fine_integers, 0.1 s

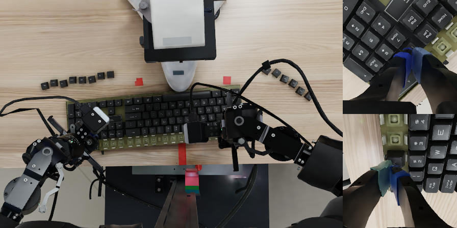R 155 -103 48, -8 2 -100, 99 6 -8, 0. L 154 211 40, 20 -19 -96, -71 -70 -1, 0. Camera 147 -7 853, 7 4 -100, -1 -100 -4
15547,-10299,4769,-20993,-22374,720,0,15388,21083,3968,27823,-11725,3968,0

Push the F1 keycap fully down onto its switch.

15618,-10165,4392,-20679,-22564,1105,0,14745,21286,3672,27846,-11701,3795,0
